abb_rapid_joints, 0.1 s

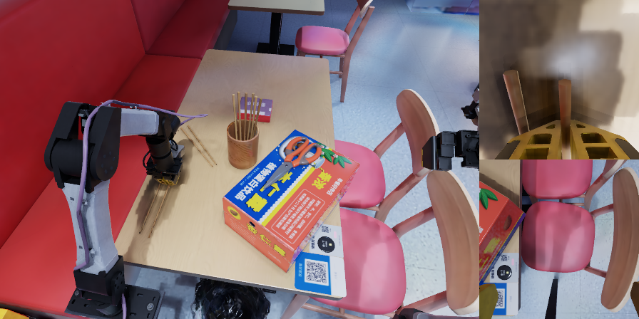R joints -12 77 97 -83 -5 -12, 275 -353 319, 47 0 -88, 2 -100 1, 94. L joints -2 117 76 -51 0 -2, 352 298 12, -4 -1 -100, 0 -100 1, 5. Camera -122 -4 725, 64 11 -76, 16 -99 0
T_ROB_R: MoveAbsJ [-12.1,76.7,97.3,-82.8,-5.4,-12.0], vmax, fine, tool0;
T_ROB_R: g_MoveTo 94.3;
T_ROB_L: MoveAbsJ [-1.8,116.9,75.6,-51.1,0.3,-1.7], vmax, fine, tool0;
T_ROB_L: g_MoveTo 5.0;

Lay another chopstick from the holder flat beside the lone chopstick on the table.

T_ROB_R: g_MoveTo 94.4;
T_ROB_L: MoveAbsJ [-1.8,117.2,75.6,-53.0,0.0,-1.7], vmax, fine, tool0;
T_ROB_L: g_MoveTo 19.4;
